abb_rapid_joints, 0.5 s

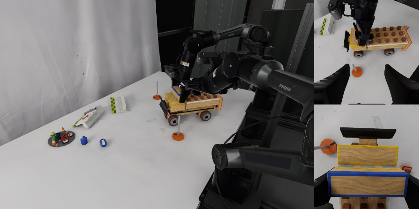R joints 46 115 -95 2 63 -5, 309 27 138, 15 17 -97, 76 -65 0, 95. L joints -43 39 -32 0 37 0, 161 134 233, 56 -52 -64, -70 -71 -4, 62. Camera -47 715 497, 50 -73 -47, -83 -56 0
T_ROB_R: MoveAbsJ [46.5,115.1,-94.6,2.3,63.0,-4.6], vmax, fine, tool0;
T_ROB_R: g_MoveTo 95.3;
T_ROB_L: MoveAbsJ [-43.2,39.5,-31.8,0.0,36.9,0.5], vmax, fine, tool0;
T_ROB_L: g_MoveTo 61.6;

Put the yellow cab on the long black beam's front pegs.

T_ROB_R: MoveAbsJ [47.2,113.8,-91.2,3.1,59.1,-4.9], vmax, fine, tool0;
T_ROB_R: g_MoveTo 54.1;
T_ROB_L: g_MoveTo 62.9;
